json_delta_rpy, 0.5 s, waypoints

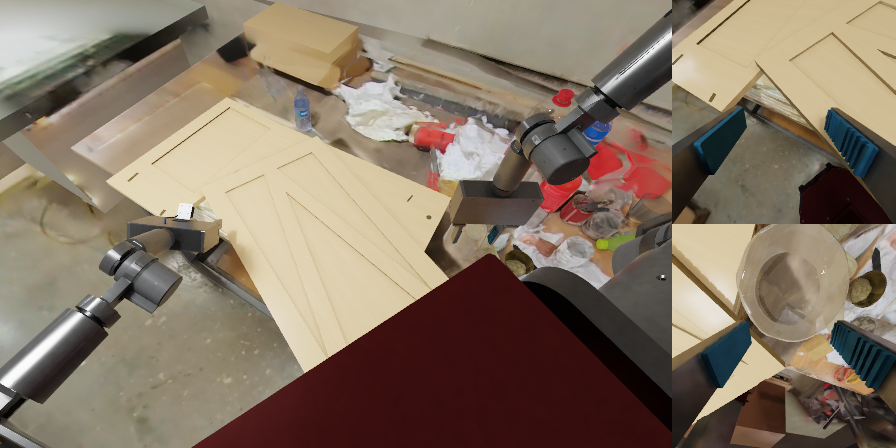R 195 -506 222, -5 -2 -100, -58 -81 5, 72. L 569 7 206, 59 -35 -73, -59 -80 -8, 74. Base. Head -31 57. Camera 47 -42 844, 46 -29 -84, -53 -85 1

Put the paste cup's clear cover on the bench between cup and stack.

{"right": {"position": {"x": 17.1, "y": -11.2, "z": -94.4}, "rotation": {"roll": -0.2, "pitch": 0.0, "yaw": -0.4}, "grip": 0.88}, "base": {"forward": -0.1, "left": 0.0, "turn_left": 0.0}, "head": {"pan": 0.1, "tilt": 0.1}}
